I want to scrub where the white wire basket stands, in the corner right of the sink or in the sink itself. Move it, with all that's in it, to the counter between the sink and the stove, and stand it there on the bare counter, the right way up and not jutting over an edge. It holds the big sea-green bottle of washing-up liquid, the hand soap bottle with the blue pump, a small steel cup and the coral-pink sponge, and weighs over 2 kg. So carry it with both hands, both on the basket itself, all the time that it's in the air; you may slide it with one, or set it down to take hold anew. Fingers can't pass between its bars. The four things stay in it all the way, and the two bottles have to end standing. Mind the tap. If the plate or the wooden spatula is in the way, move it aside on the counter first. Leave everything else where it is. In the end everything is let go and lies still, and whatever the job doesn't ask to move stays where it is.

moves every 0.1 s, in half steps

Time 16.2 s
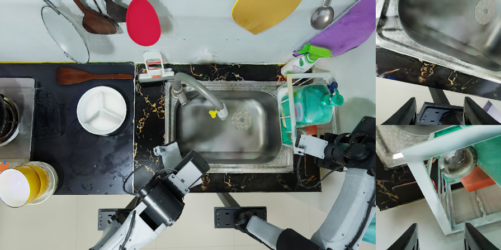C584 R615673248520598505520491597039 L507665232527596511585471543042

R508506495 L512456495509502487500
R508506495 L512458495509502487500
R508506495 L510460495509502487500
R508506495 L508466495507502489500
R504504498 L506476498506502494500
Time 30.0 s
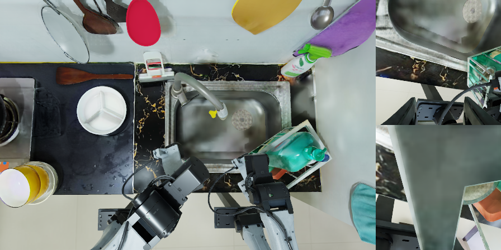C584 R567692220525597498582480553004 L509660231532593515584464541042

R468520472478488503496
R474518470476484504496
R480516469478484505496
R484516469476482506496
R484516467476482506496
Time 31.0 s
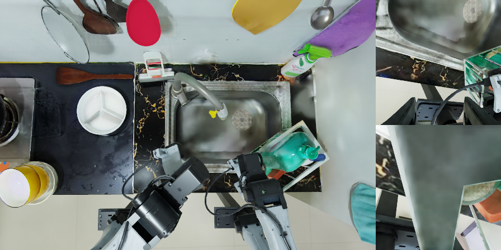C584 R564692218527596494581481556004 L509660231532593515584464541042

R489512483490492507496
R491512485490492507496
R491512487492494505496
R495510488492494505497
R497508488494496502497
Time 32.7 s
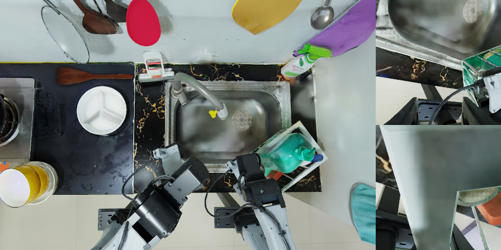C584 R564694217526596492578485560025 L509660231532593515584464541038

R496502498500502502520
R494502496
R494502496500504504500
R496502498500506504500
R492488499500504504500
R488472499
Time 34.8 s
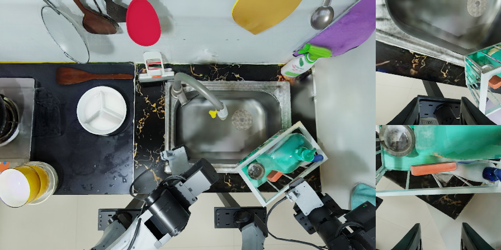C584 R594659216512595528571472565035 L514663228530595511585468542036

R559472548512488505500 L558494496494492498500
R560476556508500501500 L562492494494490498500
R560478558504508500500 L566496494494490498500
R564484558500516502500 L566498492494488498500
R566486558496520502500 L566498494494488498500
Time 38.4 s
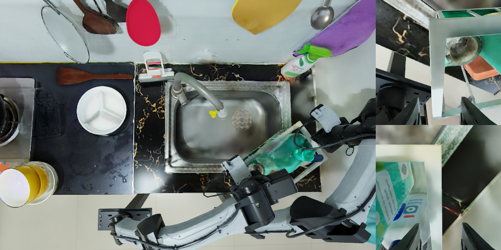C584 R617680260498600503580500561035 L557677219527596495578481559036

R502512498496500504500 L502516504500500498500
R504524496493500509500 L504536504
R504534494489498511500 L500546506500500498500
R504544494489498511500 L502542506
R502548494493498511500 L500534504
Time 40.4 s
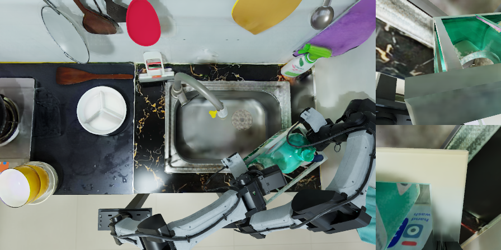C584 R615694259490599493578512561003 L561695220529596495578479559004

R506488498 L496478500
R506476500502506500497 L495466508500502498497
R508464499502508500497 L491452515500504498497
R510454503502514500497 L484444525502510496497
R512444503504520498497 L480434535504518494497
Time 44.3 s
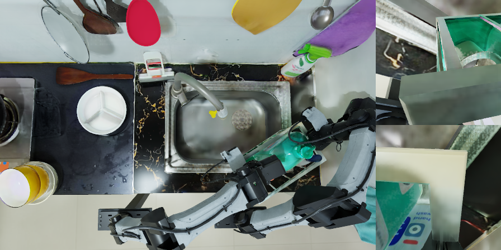C584 R614693258486598490581518555004 L558694223524597490583485553003

R502458502511504491496 L500456506505500492498
R502460504511504491496 L500456506505500492498
R502462504509504491497 L500456506505500492498
R502462504509504491496 L500456506505500492498
R502462504511504491496 L500456506505500492498
R502466504509502491496 L500460506505498492498
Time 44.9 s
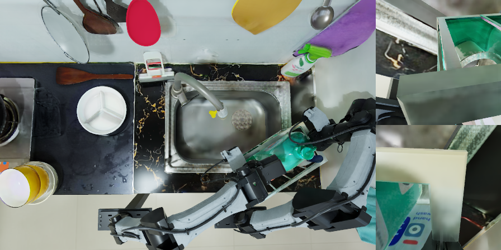C584 R614690258488599493582514555003 L558692224524597491584484552003

R502476502508502493497 L502466504503498492498
R502492504 L504476502502496494498
R502508504 L504484500498496494498
R500514502 L504490500498496496498
R500512502 L504490500498496496498
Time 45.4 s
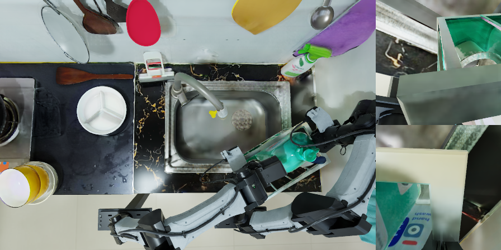C584 R614686258490599495583511554003 L557690224525596493584482551003

R500512502 L506490500498496496498
R502510502 L506490500498496496498
R502510502 L506490500498496496498
R500510502 L506492500
R500510502 L504492500
R500510502 L504494502
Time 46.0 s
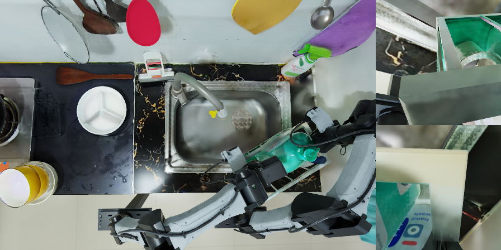C584 R614687258490599495583511554003 L558689224526596492584482552003

R500510502 L504494502
R500510502 L502496502
R500508502 L502496502
R500508502 L502496502
R500508502
R500508502 L502496502
R502506500 L502496502
R502504500 L502496502
R502504500 L502496502
R502504500 L502496502
R502504500
R502504500
R502504500
R502504500
R502504500
R502504500
R500504496500504502497 L496494504502504498498
R497504492500508502497 L493490509502506498498
R493500484500516502497 L479488515502514498498
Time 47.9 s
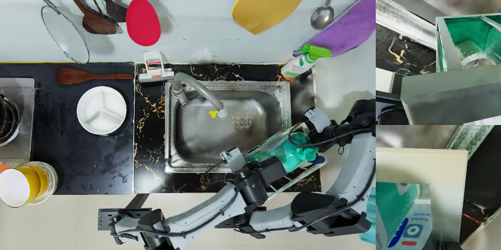C584 R613689257488599493583513554003 L556689223524596490584484552003

R493490478502522500497 L472482526504522496498
R488478473506530498497 L462478535506530496498
R488466467508534495497 L456474539510534493498
R477458453508538493497 L448470533509538491498
R466456442508540493498 L438470528509540489498
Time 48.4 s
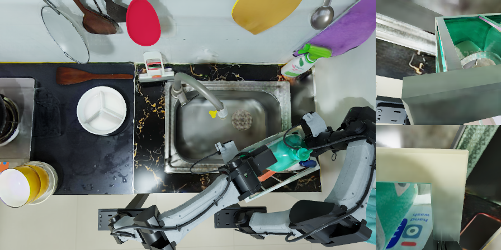C584 R609690253486599496590514541002 L548688228520597486591487539003

R452462433506540496498 L427472519507540489498
R443468432504538498498 L423478515505538490498
R435476432502536498498 L423482513503536490498
R432482436500534498498 L421488511501534490498
R447486455500524498498 L443490510501524490498
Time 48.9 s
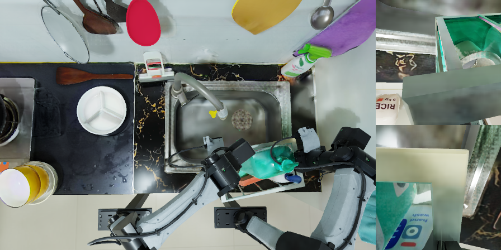C584 R598686241487599502597512521002 L532685229518597484597485518003

R443490460498520498498 L443492510499520490498
R437492458498520498498 L436496508499520490498
R443496462498518498498 L442498506497518490498
R437494462498518496498 L438496504497518490498
R429496463496518496498 L432500504497518490498
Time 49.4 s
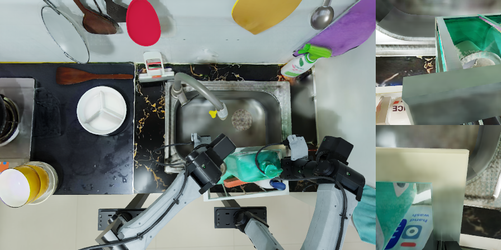C584 R586685235487599504599512511002 L520684230516597484599485508003

R434498464496516496498 L436502502495516490498
R430498469496514496498 L432502500495512490498
R426500471494512496498 L430504499493512488498
R426504471494510496498 L432508496491510489498
R424506475494510496498 L430508497491510489498
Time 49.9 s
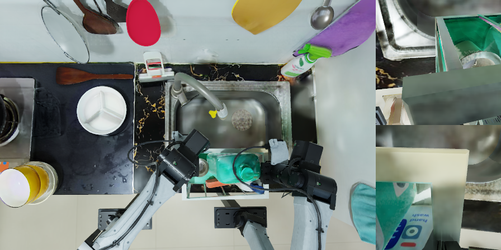C584 R570684232487599506599513506002 L503683232514598484599486502003

R422506475492508497498 L428510495491508489498
R420508475492506495498 L425510493491506487498
R420508477492506495498 L425512493491506487498
R422508475492506495498 L427514493491506487498
R424510475489506493498 L427516493489506485498
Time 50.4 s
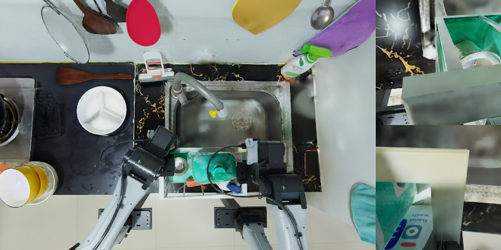C584 R551684233485599507599514506002 L484682232513598486599487502003

R454510473489508493498 L459516491489508485498
R456510473489508491498 L459518491487508485498
R450512475491506491498 L453520493487506485498
R432512478491506491498 L435520492489506485498
R457512481489504491498 L459520491489504485498
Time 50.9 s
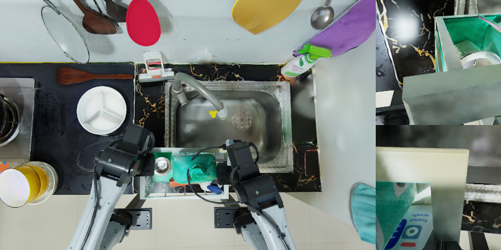C584 R536684232484598508599516504002 L470681232512598485599488500003

R459510483489504489498 L459522491487504483497
R453508483491504487498 L455522493487504481497
R435510484491504487498 L437522494489504481497
R459510483491504489498 L461522493489504483497
R463510484491506487498 L464524494489504481497
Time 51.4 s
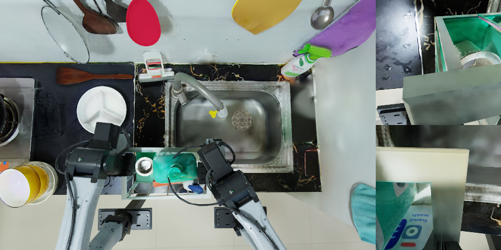C584 R522684232483598507599516505002 L456681233511598485599489501003

R455510483491504485498 L458526497489504479497
R439512484491506485498 L440526496489504479497
R463516480491506487498 L464526496489506481497
R465516482491508487498 L466528502489508481497
R457514483491506485498 L460528507489506479497
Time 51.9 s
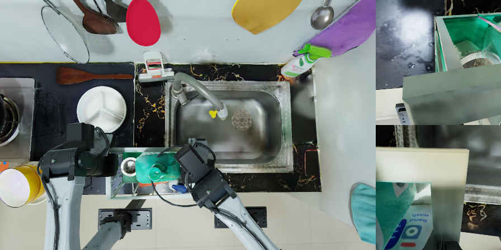C584 R508684233483598507598516506002 L442681232511598486599489502003

R439516488491508485498 L441528510489506479497
R433518488489510487498 L435530514489510479497
R433518488491512487498 L435530518491510479497
R435518490493510484498 L435530520491510479497
R463516488493512484498 L465530518490510477497
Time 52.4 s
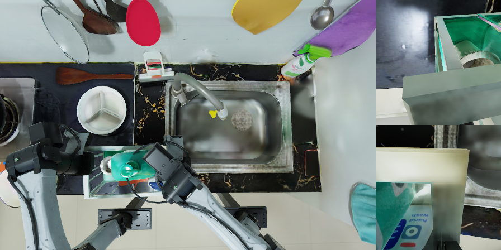C584 R490685234483598506598516507002 L424681233510598485599490503003

R465518486493512484498 L465532516490510477497
R457518485493510484498 L459534515490510475497
R439518490493508484498 L441536518490508475497
R437526490493510484498 L437542514490508475497
R449532487491510485498 L449548513490510475497
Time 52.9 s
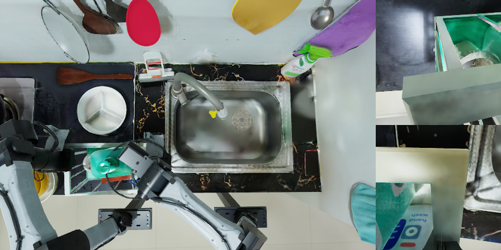C584 R475686236483598505598517506002 L409682235510598484600491503003

R465532484491510485498 L465550510490510475497
R481530483493508482498 L483548509490508473497
R497536480493508482498 L499556508490508473497
R507542482493508482498 L509562507490508473497
R511546481493506482498 L512564505490508473497
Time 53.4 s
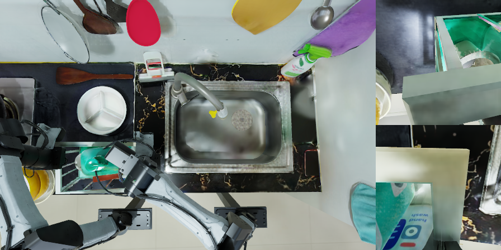C584 R468688236483598504598517505002 L402684236509598483600491502003

R511548481493506482498 L512566505490506473497
R513548479493506482498 L514566501490506473497
R519542477493506482498 L520562499490506473497
R522542474491506483498 L524562496488506473497
R524546472491504481498 L526566494488506471497
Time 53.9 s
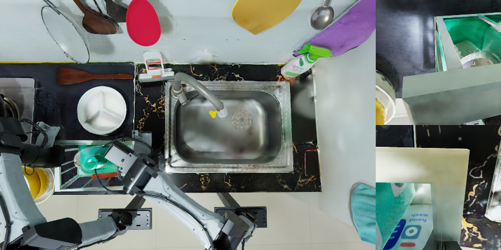C584 R466691238482598505598518505002 L400686238509598484600492501003

R526550470489504481498 L528572492486504471497
R526548470489504481498 L528570492486506471497
R528544470489504481498 L529566490486504471497
R528538470489504481498 L529562490486504471497
R528538470491504481498 L529560490486504471497
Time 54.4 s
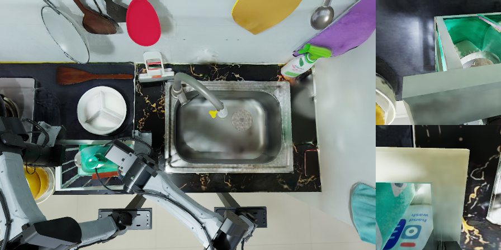C584 R466692238482598505598518505002 L400688238509598484600492501003

R528536470491504481498 L529558490486504471497
R528536470491504481498 L529558490486504471497
R526532474491504483498 L527552490488504473497
R525532478493502482498 L526544492490502477497
R521530481493502484498 L522534493493502480497
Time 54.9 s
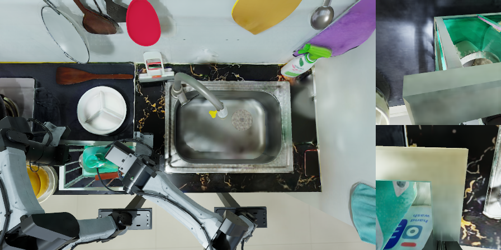C584 R468693236485599503599515502003 L402693237515597479599485500004

R517528487495502486498 L518522495495500486497
R513528489497500490497 L512510497497500490497
R511526491497500490497 L510506497500500494497
R511526491497500490497 L510504499
R511526491497500490497 L510504499
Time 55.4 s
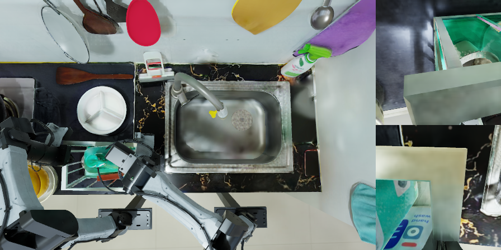C584 R468694235486599502599513502003 L402695237518596478598482500004

R509526491497500490497 L508502499
R509526491497500490497 L508500501
R510526493497500490497 L506500502
R510526493497500492497 L506500502
R508526493497500492497 L506498502
R507526491497500492497 L506498504
R509526491497500490497 L504498504
R509526491497500490497 L504498504
R508526493497500492497 L504498504
R510524495497500492497 L504498504
R510526495497500492497 L504498504
R508522497497500492497 L504502504
R506520500497500492497 L504504504
R504518500497500492497 L504506504
R502516502497500492497 L504508504
R500516504499500492497 L502506504
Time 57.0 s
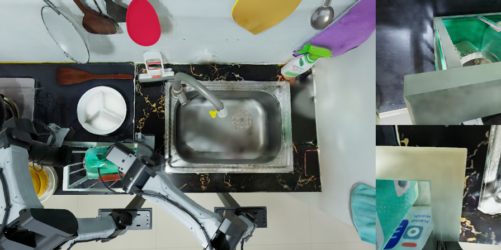C584 R469694235488599501599512502003 L403696236520595477598480500004

R498516504 L500502506
R498516504500500496533 L500502506502500500533
R498516504500500496533 L500502506502500500533
R498514504500498496520 L490504503501504508520
R498506504 L472508494493510518500
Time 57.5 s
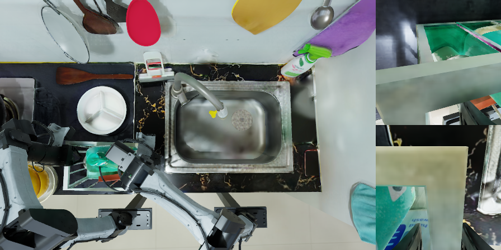C584 R469696234491600500600509500034 L407695237530594482596471504036

R496498504502494500500 L469508492493510520500
R496492504504494502500 L469506490493510518500
R496484504504496502500 L469492488493508518500
R498474504 L469480488495506516500
R502450502 L462448496507504518500
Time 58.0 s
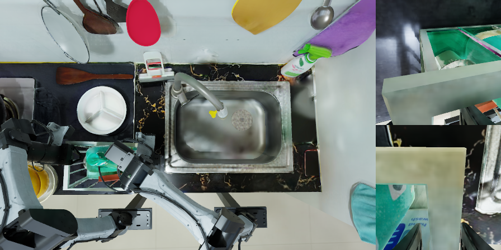C584 R470695234492600500600508500034 L406695239529595484596472504036

R504432502504498504500 L454418501515502517500
R508416503511498511500 L454406501527500516500
R514406505515498519500 L452404499533496514500
R524398504520500523500 L459412493533496510500
R532394504522502527500 L465420492533498508500
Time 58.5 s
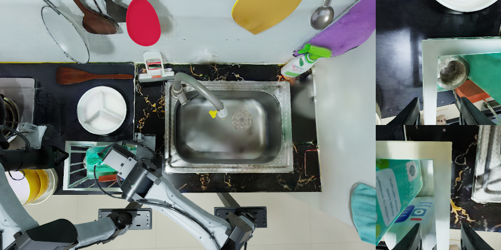C584 R472681235485599505599515501034 L401679241528596505596472504036

R534422502517502519500 L473436490525500508500
R526450502513502515500 L477448489519502509500
R516476501507500508500 L481466487509502509500
R512488501 L481478485503502512500
R510488501 L483484483499502512500
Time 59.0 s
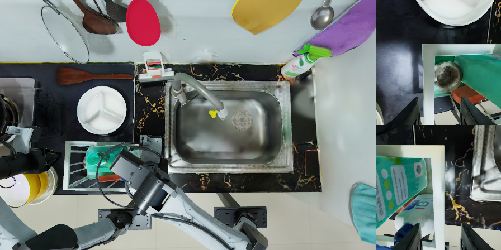C584 R474674235479597511598521501034 L400673242530594516595470502036

R510488501 L483486481497504514500
R510488501 L481486481495502514500
R506488500 L481486481495502514500
R502488500 L481488481495502514500
R500494500 L485494483495502512500
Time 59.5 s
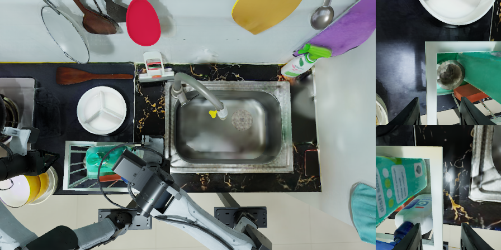C584 R475672235478597512597522502034 L399672241526595517596473501036

L489500489495502508500
L494502494
L498502498
L500502500
hold
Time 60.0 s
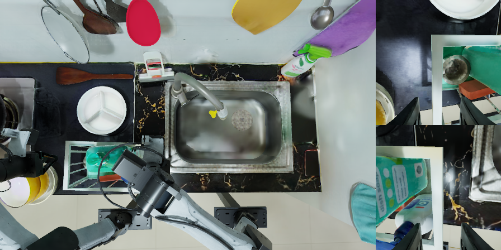C584 R475672235477597512597522502034 L398671240523596515597476501036

hold
hold
hold
hold
hold
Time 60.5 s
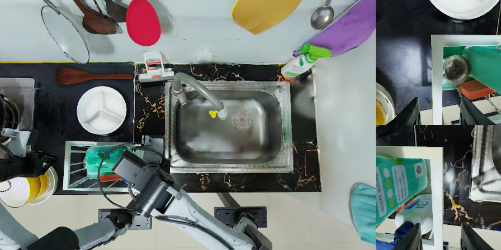C584 R475672235477597512597522502034 L398671240523596515597476501036

hold
hold
hold
hold
hold
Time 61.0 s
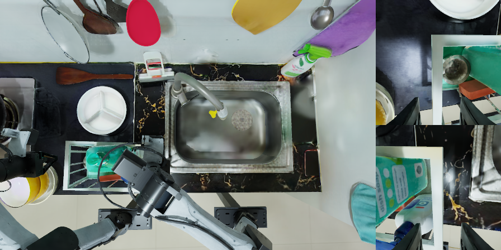C584 R475672235477597512597522502034 L398671240523596515597476501036

hold
hold
hold
hold
hold
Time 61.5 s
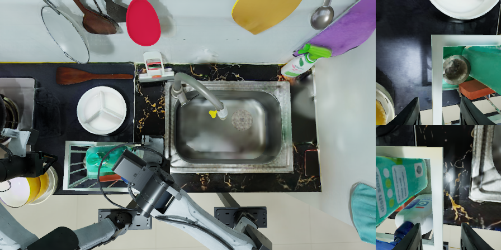C584 R475672235477597512597522502034 L398671240523596515597476501036

done
